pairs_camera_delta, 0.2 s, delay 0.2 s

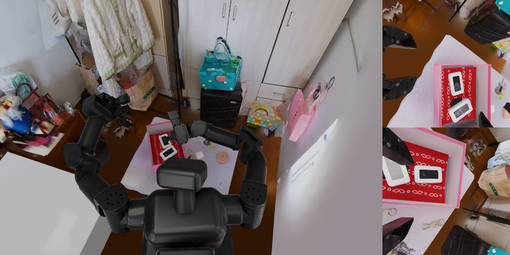R -89 52 1348, -17 8 98, 94 -29 18, 71. L -358 -35 1363, 41 40 82, 22 83 -52, 25. Camera 1304, 1 -54 -84

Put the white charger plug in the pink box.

R: position x=+45 y=+21 z=-10 rotation rx=-1.6 ry=+0.7 rz=+0.6 | L: rotation rx=+0.0 ry=+0.0 rz=+0.0 grip=+1
